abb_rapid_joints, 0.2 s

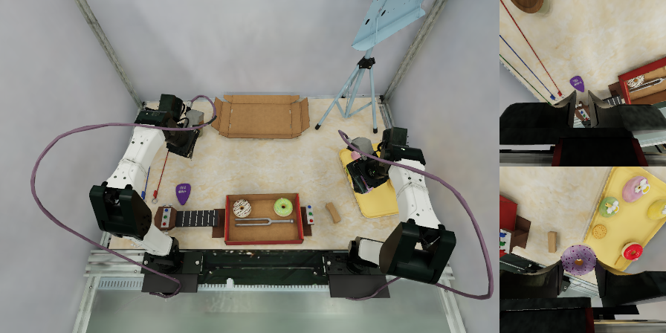R joints -13 70 58 -60 -14 -40, 234 -341 140, 33 17 -93, 48 -88 1, 60. L joints -8 90 86 -65 6 15, 330 256 189, 34 -15 -93, -42 -91 0, 24. Camera -162 0 960, 50 4 -87, 1 -100 -4
T_ROB_R: MoveAbsJ [-13.2,69.6,57.9,-60.3,-13.6,-40.1], vmax, fine, tool0;
T_ROB_R: g_MoveTo 59.7;
T_ROB_L: MoveAbsJ [-8.0,90.1,86.2,-65.0,6.0,15.5], vmax, fine, tool0;
T_ROB_L: g_MoveTo 23.9;

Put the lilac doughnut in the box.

T_ROB_R: MoveAbsJ [-3.9,66.9,56.1,-59.8,-8.9,-25.0], vmax, fine, tool0;
T_ROB_R: g_MoveTo 58.1;
